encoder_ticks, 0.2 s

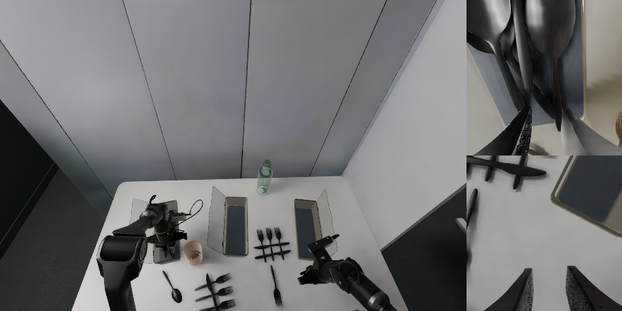R joints 19 56 -24 -4 45 4, 170 -261 125, 30 5 -95, 29 -96 5, 26. L joints -4 117 -66 -5 58 -4, 303 276 37, -22 -2 -98, 8 -100 0, 21. Camera -62 36 976, 68 -4 -73, -5 -100 1
2265,2689,1779,2001,2558,2095,26,2001,3374,1294,1994,2703,2000,21

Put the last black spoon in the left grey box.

2265,2689,1779,2001,2558,2095,27,2001,3346,1289,1997,2734,2002,22
